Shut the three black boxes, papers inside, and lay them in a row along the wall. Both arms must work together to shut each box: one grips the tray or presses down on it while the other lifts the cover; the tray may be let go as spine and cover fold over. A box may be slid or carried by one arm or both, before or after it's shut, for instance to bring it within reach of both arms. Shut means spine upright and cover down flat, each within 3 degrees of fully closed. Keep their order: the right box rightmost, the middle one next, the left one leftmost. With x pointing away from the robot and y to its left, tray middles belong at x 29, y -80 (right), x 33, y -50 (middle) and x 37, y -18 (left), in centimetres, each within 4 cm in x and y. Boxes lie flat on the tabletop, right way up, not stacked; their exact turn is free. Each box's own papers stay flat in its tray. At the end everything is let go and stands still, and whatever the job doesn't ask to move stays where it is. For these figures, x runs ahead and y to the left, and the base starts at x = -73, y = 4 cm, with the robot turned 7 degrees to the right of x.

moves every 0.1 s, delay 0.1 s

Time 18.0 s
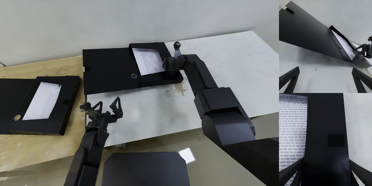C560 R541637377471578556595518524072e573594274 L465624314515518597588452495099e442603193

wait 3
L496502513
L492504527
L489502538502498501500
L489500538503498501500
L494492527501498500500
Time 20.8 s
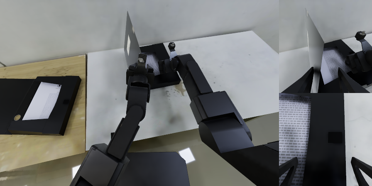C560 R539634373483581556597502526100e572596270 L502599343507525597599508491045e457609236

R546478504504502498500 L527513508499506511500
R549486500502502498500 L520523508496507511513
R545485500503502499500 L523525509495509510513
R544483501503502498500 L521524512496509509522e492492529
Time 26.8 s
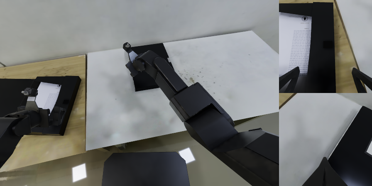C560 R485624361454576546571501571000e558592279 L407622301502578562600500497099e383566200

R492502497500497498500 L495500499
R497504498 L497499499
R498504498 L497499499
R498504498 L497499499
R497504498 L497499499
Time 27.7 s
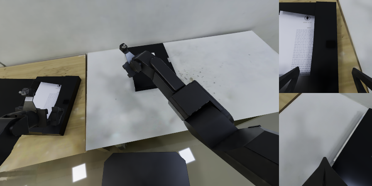C560 R482624360453576544569500573000e558590281 L405622301501578562600500498099e383566200

hold
R495508501 L499509507
R490516502500501500500 L499517515
R488525500 L499523521
R486527497498501500500 L502525521500501500500
R493526497 L503530512
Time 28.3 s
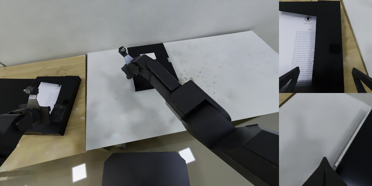C560 R480631361454576546570499572000e556590282 L403627306501579562600501498099e384569204

R496523498e498495506 L502531507
R507513503499502500500e505495506 L503527503
R519505509500504499500 L504522503
R532501515500508500500 L504512503
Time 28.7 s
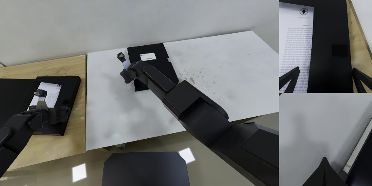C560 R478637361454577545570500571000e554588283 L403637308501579561600501498099e386573208

R540500519500511500500 L505506502
R543500519500512500500 L506502502501501500460
R542501518500511501500 L506502502501501500460
R541501517500511501500 L506502501500501500473
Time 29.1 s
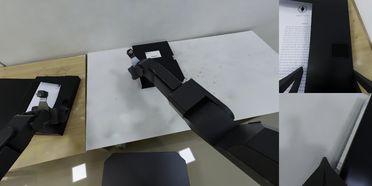C560 R490637368461576551579499562000e558588284 L403639309501579561600501498079e387574208

R542501517499511500500 L506502501500501500487
R542502517499511500500e518495503 L514500507500500500487
R543502518499511500500e518494504 L522498511500499501487
R544503518500510499500 L533496516500498500490
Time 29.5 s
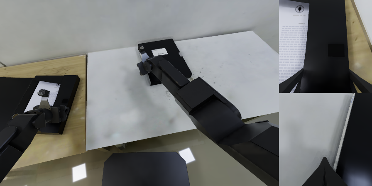C560 R504637374467576556587501550000e563588284 L404639311498579561600503499072e388576210

R541503516500510500500 L537497517
R541504515499511500500 L540498519501499498490
R545504516498512500500 L538498519e524524518
R545504517498512500500 L538498519501498499490
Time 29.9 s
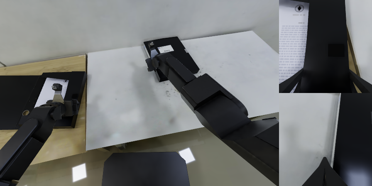C560 R516637381475576560592499540000e567585286 L416639317495579561600504503072e395584216

R545504517499512500500 L537498520
R543505515499511500500 L537498520500499498490
R542505514499511500500 L534497521501498499490
R536505511498509500500 L531497523501497500490
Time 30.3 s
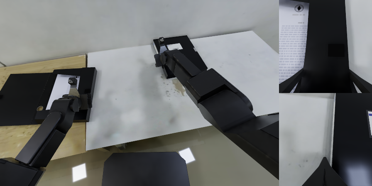C560 R529637388483576563596499527000e569582289 L430638325494579560600503506072e405593224

R530505508498507500500 L533497522501497499490
R520504503499505501500 L533497522
R513504500499503501500 L532498521501498500490
R508492498 L530497522501497500490
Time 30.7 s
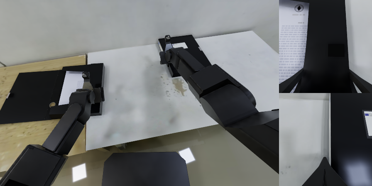C560 R536637391487576563598499521000e571580291 L442639332492579560599502510072e415599234

R506480497 L532498523501497499490
R503466498502501501514 L532498522501497500490
R497460498503500502506 L531498522
R495467488503499502517 L532498521500498500490
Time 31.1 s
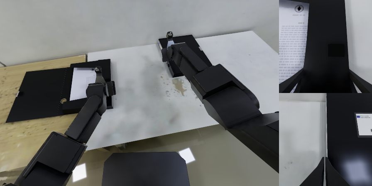C560 R538630390489579561598499519005e573581289 L455639340489579560599502515072e427602243

R498475478502499502511 L530498521500497500490
R501488467501499501529 L531498522500497500490
R503494464501498501522 L531498522500497500490
R501493465502498501532 L531498522
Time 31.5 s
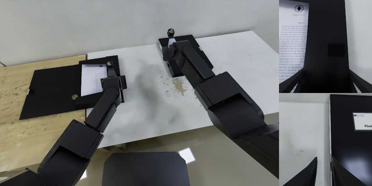C560 R537624381488579560598500520033e577586282 L467639348487579559598502519072e438603253

R502492466502498501522 L531499521501498500490
R500491465502497501532 L530501521501497500490e533494522
R501493464501498501522 L531502521500497500490
R502494464501498500532 L526503518500497499490
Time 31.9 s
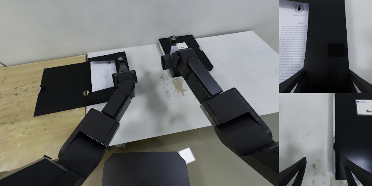C560 R537623367486579559597500523074e583593271 L480639356485579560597501523072e450601262

R501493464501498501522 L519505515
R501493477502499501512e504510478 L507506507499498499521
R500494491e500506489 L500506501498498499521
R500495499 L495504499498498499516
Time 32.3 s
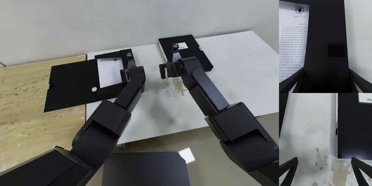C560 R538623356486580559597499525100e586596263 L488639362485578561597501523083e458598268

R500495499 L495503499
R500495499 L496504499
R500495500 L495504499
R499496500 L496504499
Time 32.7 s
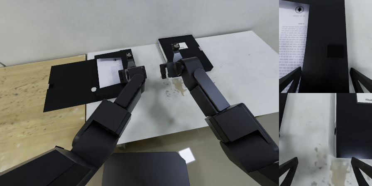C560 R539622356486579560597499524100e586597262 L487639362484578560597501524091e458598268

L498491497
L499479496
L501465497503501501507e485497505
L501458498505502501507e481495508
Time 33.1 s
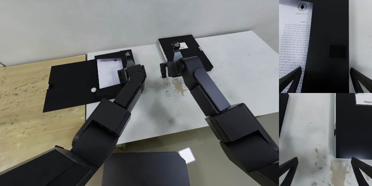C560 R538621357485579560597500524100e586597262 L487636359484581556596500527092e457598268

L495461493506503500506
L492461490508502499500
L485471481509502498500
L482487472508503498500
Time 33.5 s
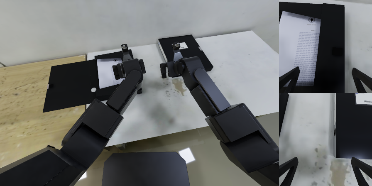C560 R539621356485579560597500524100e586597262 L484623356485578561596498526099e450598267

L479494469508503498500
L480492471508503497500
R488501499 L480489472508503497500
R475501498 L477489473508502497500
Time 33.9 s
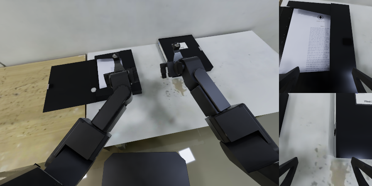C560 R539621356486579560597500524100e585597262 L476622345489573568597493523099e440603253

R461501497 L476490472508502497500
R454503496 L477490472508502497500
R456504497 L478490471508502497500
R459506498 L477489472507501497500
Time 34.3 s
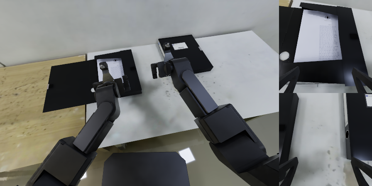C560 R526621355485578561597500523100e577599263 L467621334494567574597488520099e430604238

R460506499 L477489471507501497500
R460504500 L477489472508502497500
R459503500 L477491471507502498500
R459504499 L476491471507501498500
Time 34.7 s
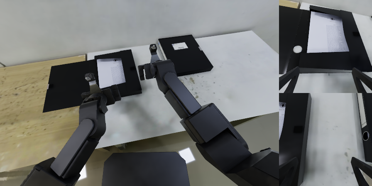C560 R512622354485578561597501523100e566600265 L459620323498560580597482517099e421602223

R462504499 L479490474507502498500
R468503499 L481490477506502499500
R475503500 L485491482505501499500
R484503501e495493513 L493491490503501499500
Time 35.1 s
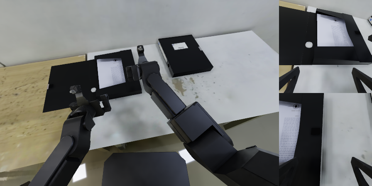C560 R499622353484578560597501524100e557599267 L451619313501554584597478514099e414597209

R486502502e498492515 L495493492503501499500
R488501503500498497500 L495492493504501499500
R491504503 L492494489
R491505501 L495494491502501500500
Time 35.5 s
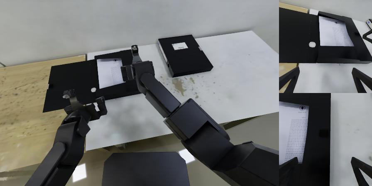C560 R494622353484578560597502524100e555598270 L448618310501552586596476513099e412595203

R488502500 L496492494503501500500
R488500501e498493512 L496493494503501499500
R489501502e500491514 L496494493502502499500
R491501503501498498500 L495494493
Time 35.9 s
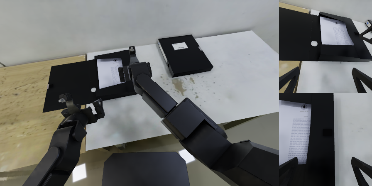C560 R490622352484579560597502524100e553597271 L447618308502550587596475512099e410593200

R497503502 L497493496
R500505501 L501493499e501499495
R501504501 L502494500e502500497
R501505501 L501494499
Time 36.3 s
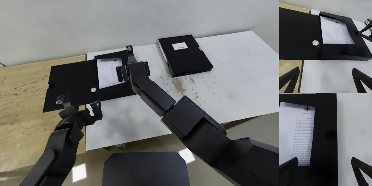C560 R489622352484578561597501524100e553596273 L445618307503550587596475511099e409591198

R501504501 L503495499
R501504501 L503495499
R500502501 L503496500
L502498499
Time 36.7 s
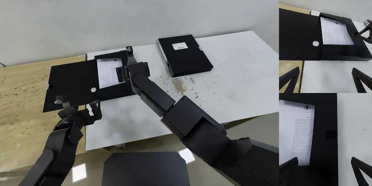C560 R489623352484578560597501524100e553596273 L445617306503549587596475511099e409591198

L501499500
L501499500
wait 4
R498508508500501499500 L501500502503500498500
R496516515499502499500 L503501504505500497500
R493523517498502500500 L501506502504500496500
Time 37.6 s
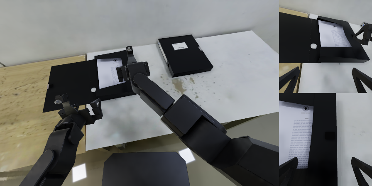C560 R489625355486578561597499524100e552595274 L446615307505545589596474508099e409591197

R491524516499502501500 L499509502503500496500
R496528510498502500500e490491510 L497510502502499496500
R499530505497502499500e494493509 L498508503503499496500
R501524503 L499508504503499496500
